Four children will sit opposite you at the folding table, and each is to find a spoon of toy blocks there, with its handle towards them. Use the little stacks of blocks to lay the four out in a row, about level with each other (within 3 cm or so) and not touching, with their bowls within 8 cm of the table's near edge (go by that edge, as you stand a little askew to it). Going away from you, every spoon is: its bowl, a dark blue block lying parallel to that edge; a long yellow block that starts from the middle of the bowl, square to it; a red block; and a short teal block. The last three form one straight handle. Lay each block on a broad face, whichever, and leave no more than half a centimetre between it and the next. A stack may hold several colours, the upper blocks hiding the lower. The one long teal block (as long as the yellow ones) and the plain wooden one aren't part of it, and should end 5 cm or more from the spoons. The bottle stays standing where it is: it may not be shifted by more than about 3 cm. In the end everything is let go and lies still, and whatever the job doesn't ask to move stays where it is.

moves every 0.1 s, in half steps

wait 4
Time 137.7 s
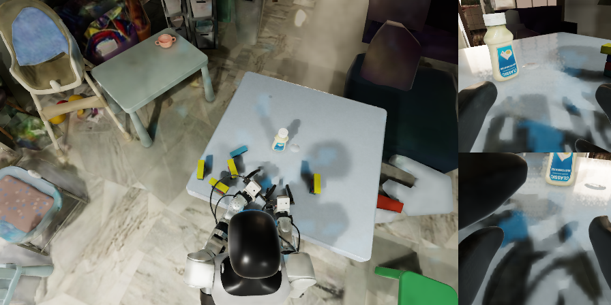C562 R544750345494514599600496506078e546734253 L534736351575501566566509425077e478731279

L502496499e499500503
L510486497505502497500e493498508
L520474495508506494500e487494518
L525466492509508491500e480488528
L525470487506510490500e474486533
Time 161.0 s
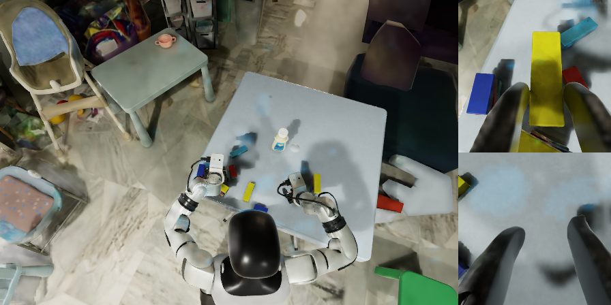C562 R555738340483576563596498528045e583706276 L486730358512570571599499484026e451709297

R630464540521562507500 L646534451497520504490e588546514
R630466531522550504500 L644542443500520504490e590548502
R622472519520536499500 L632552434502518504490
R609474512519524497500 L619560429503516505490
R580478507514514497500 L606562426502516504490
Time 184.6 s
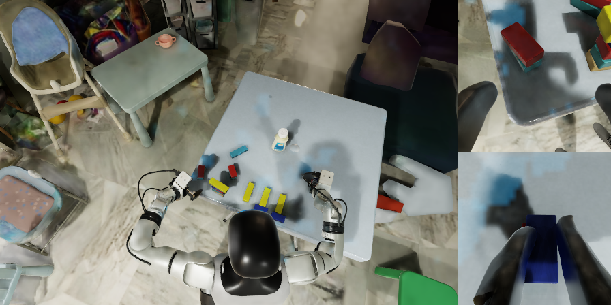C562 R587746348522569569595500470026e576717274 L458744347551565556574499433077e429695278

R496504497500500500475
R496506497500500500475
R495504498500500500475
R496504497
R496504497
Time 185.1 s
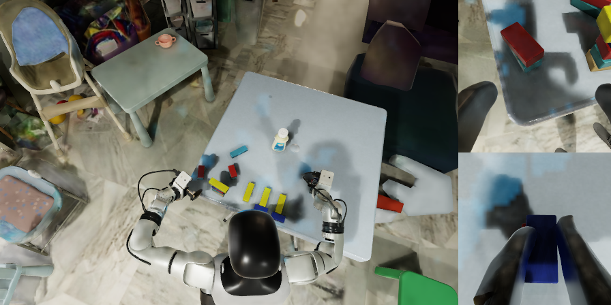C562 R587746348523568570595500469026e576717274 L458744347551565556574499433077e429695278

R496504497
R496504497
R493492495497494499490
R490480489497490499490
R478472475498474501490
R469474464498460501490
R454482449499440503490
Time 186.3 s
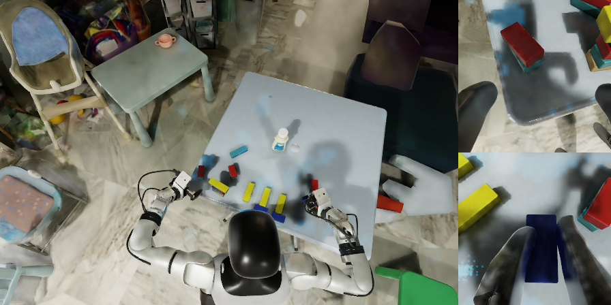C562 R570743327466570563588501547026e586702254 L458744347551565556574499433077e429695278

R440510429507410501490
R447518426504414498490
R453522429501426497490
R460524433499434498490
R472522449498454501490
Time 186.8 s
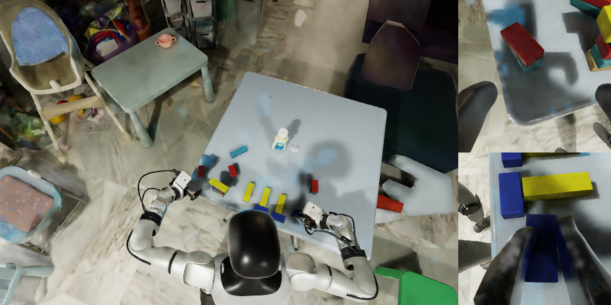C562 R558746312437569535547498588026e586700252 L458744347551565556574499433077e429695278

R483520462496468502490
R491512478496484502490
R496508488496494502490
R499504494
R502504495
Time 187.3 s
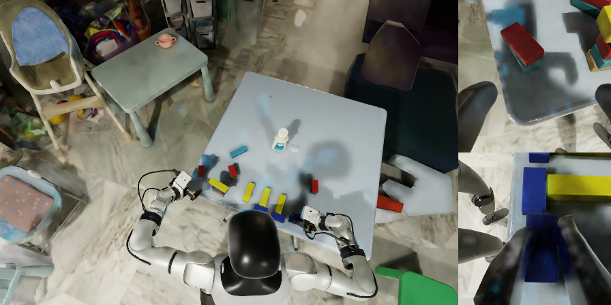C562 R556747309433569527536498593026e586700252 L458744347551565556574499433077e429695278

R502504495
R502504495
R502504495
R502504495
R502504495
R502504495
R502504495
R500504496
hold
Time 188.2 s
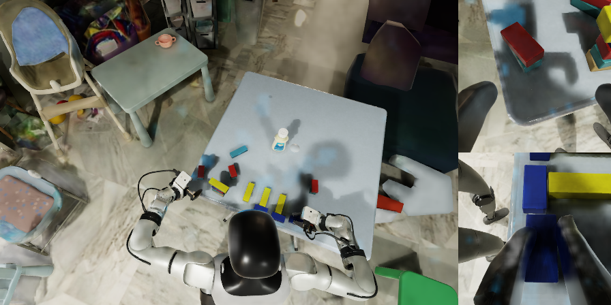C562 R556748309433569527536499593026e586701252 L458744347551565556574499433077e429695278

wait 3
R497506499
R497510499
R498518501
R499522503
R499520503
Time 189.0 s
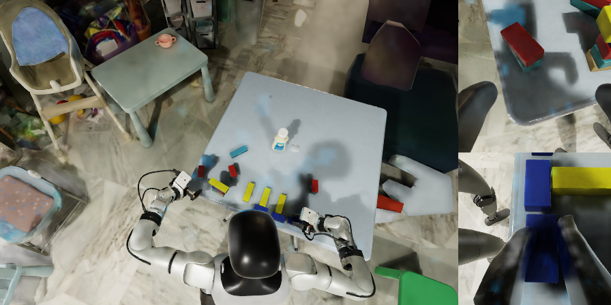C562 R555751308432569527537500593026e585702253 L458744347551565556574499433077e429695278

R501518502
R501512502
R501508502
R501504502502500499517
R501502502501500497517
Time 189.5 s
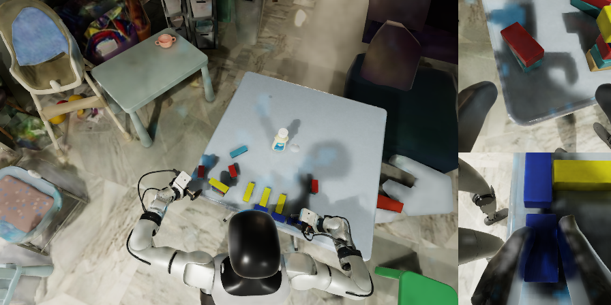C562 R555753308432569527537500593034e585703253 L458744347551565556574499433077e429695278

R497490504501500497514
R491476504
R462458510502504499500
R436450514503508501500
R399446522503510501500
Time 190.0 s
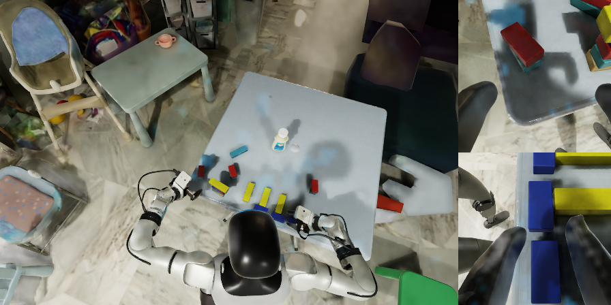C562 R548747310434569529540499592041e585701255 L458744347551565556574499433077e429695278

R378448528501514502500
R356454534497514499500
R348466532493514499500
R348482532487512496506
R354498531482508491506
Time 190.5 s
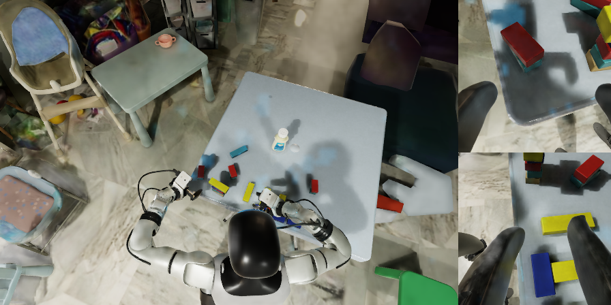C562 R513732324434562542551496586045e577710280 L458744347551565556574499433077e429695278

R370506541482504487500
R385506556486506485500
R404502568493506486500e405460583
R413498573497506490500e425444565
R441498561499506494500
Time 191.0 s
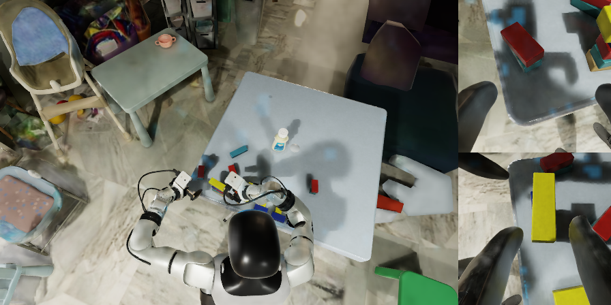C562 R489730337439569538553500585047e553710304 L458744347551565556574499433077e429695278

R454496546
R478494527
R488490515
R495488507506500499500
R492486506507498501500
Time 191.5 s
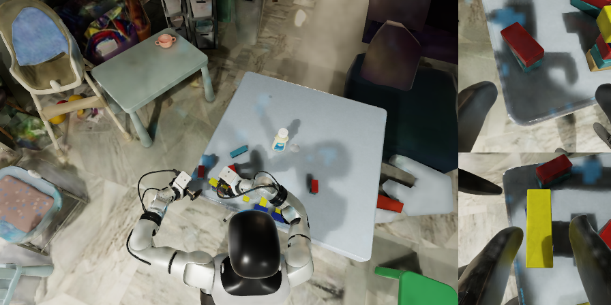C562 R485732341440570538555501584047e548707306 L458744347551565556574499433077e429695278

R493486504507498501500
R494486505507498501500
R494484505507498501500
R494486505505498502500
R494486505
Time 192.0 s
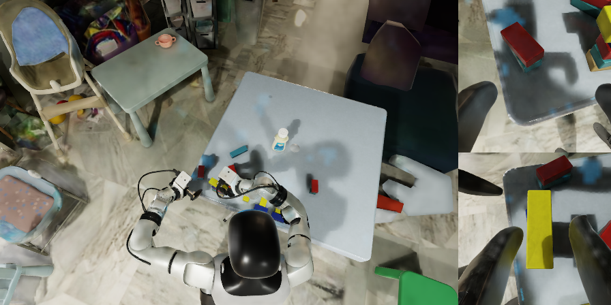C562 R485732341440570538554501584047e548707306 L458744347551565556574499433077e429695278

R494486505506498499500
R496486504506500499500
R496486504506500499500
R494484505505498502500
R493484504505498502500
